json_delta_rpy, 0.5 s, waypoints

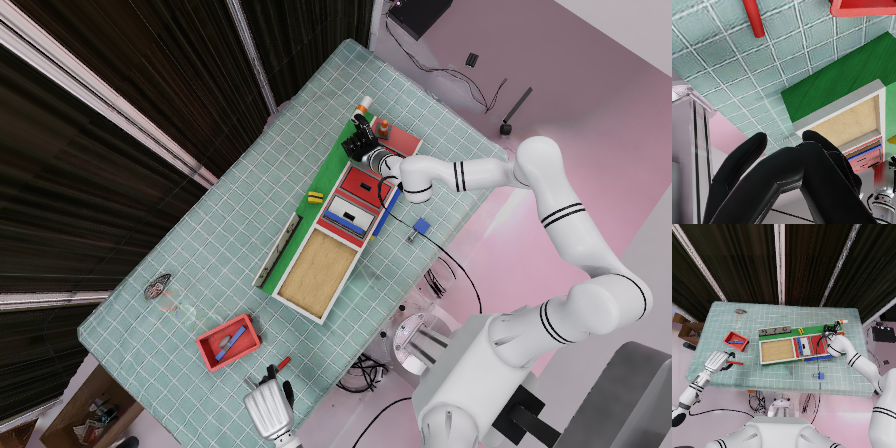R 585 -326 161, 70 -71 8, 11 0 -99, 22, tips -22 92 120, -43 109 148, -31 77 82, -45 76 74, -65 69 67. L 322 277 164, 7 -60 -80, 92 -27 29, 29, tips 19 95 118, 46 118 144, 39 79 96, 49 70 65, 58 73 48. Camera 351 26 1123, 10 -11 -99, -77 -63 -1

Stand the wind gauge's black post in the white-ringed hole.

{"right": {"position": {"x": 0.2, "y": 0.3, "z": 0.0}, "rotation": {"roll": 0.2, "pitch": -0.2, "yaw": 0.2}, "grip": 0.45, "thumb": {"thumb_x": -1.7, "thumb_y": -2.5, "thumb_z": 4.2}, "index": {"index_x": -1.0, "index_y": 11.1, "index_z": 3.3}, "little": {"little_x": 0.1, "little_y": 0.0, "little_z": -0.1}}, "left": {"position": {"x": -0.1, "y": 0.1, "z": -0.2}, "rotation": {"roll": 0.1, "pitch": 0.0, "yaw": 0.0}, "grip": 0.34, "thumb": {"thumb_x": -0.2, "thumb_y": 0.2, "thumb_z": -0.4}, "index": {"index_x": 0.0, "index_y": -0.3, "index_z": -0.1}, "ring": {"ring_x": -0.1, "ring_y": 0.0, "ring_z": -0.2}}}
